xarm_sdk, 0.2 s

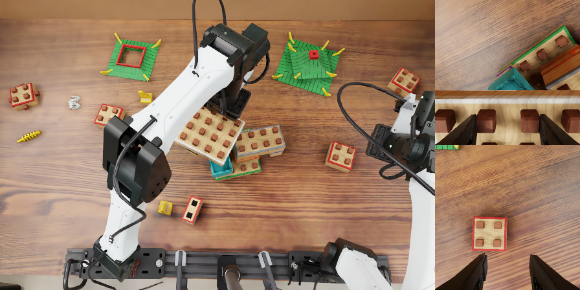R 253 -336 187, 45 -15 -88, -33 -94 -1, 31. L 342 19 158, 4 9 -99, -43 -90 -10, 45. Camera -7 14 837, 36 2 -93, 2 -100 -1
right.set_servo_cartesian([253.2, -336.3, 187.4, -179.4, -28.1, -19.5])
right.set_gripper_position(276)
left.set_servo_cartesian([342.0, 18.9, 157.9, -174.1, 0.0, -25.5])
left.set_gripper_position(405)

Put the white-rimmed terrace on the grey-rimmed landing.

right.set_servo_cartesian([253.2, -336.3, 187.5, -179.4, -28.0, -19.6])
right.set_gripper_position(280)
left.set_servo_cartesian([333.0, -13.1, 167.0, -173.0, -0.6, -41.5])
left.set_gripper_position(0)
